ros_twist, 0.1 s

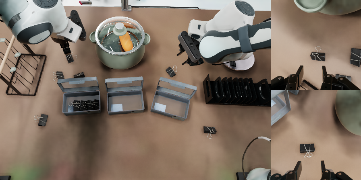R 531 -251 118, 15 30 -94, 84 47 28, 43. L 591 282 118, 26 12 -96, -87 -39 -29, 42. Camera -8 2 863, 45 -4 -89, -2 -100 4

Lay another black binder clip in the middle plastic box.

right_twist: {linear: {x: 0.003, y: -0.006, z: -0.008}, angular: {x: 0.00, y: 0.00, z: 0.00}}
right_gripper: {position: 0.042}
left_twist: {linear: {x: 0.000, y: 0.000, z: 0.000}, angular: {x: 0.00, y: 0.00, z: 0.00}}
left_gripper: {position: 0.042}
